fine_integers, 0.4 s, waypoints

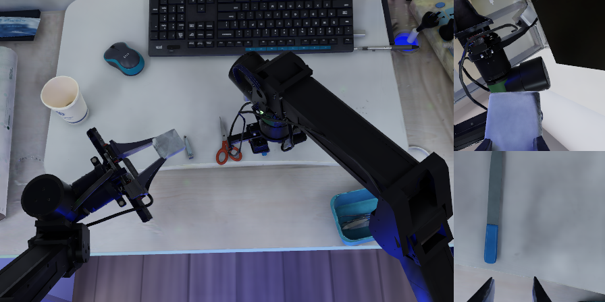R 378 -30 36, 4 0 -100, 23 -97 1, 28. L 322 159 166, 53 -85 6, 79 51 33, 29. Camera 2 1 864, 41 7 -91, -1 -100 -8
37771,-3000,3580,31183,3604,703,2837,32215,15885,16560,9623,11999,-5393,2851

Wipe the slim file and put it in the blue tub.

38774,-1728,3660,31310,2090,900,3014,32203,15880,16549,9642,11986,-5408,0
